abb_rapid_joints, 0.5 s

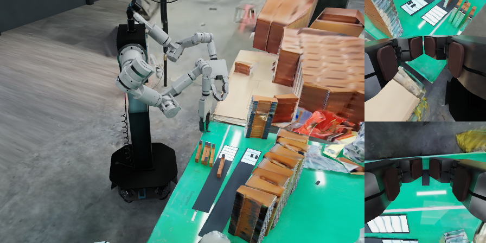R joints 135 -115 -95 -76 163 -122 42, 438 -204 28, 1 -1 -100, 52 85 0, 18. L joints -137 -93 143 -88 -51 76 10, 564 -105 198, 10 -66 -75, -97 -22 6, 13. Torso joints 235. Base. Camera 96 -1943 1313, 9 82 -56, 99 -11 0
T_ROB_R: MoveAbsJ [134.6,-115.2,-95.2,-75.6,162.8,-122.5,42.0], vmax, fine, tool0;
T_ROB_R: g_MoveTo 18.2;
T_ROB_L: MoveAbsJ [-137.2,-93.3,143.0,-87.5,-51.5,76.4,10.0], vmax, fine, tool0;
T_ROB_L: g_MoveTo 12.5;
Set_torso [235.0];
Set_base [0.0,0.0,0.0];

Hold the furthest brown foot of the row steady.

T_ROB_R: g_MoveTo 18.3;
T_ROB_L: g_MoveTo 12.1;
Set_base [0.0,0.0,-1.5];
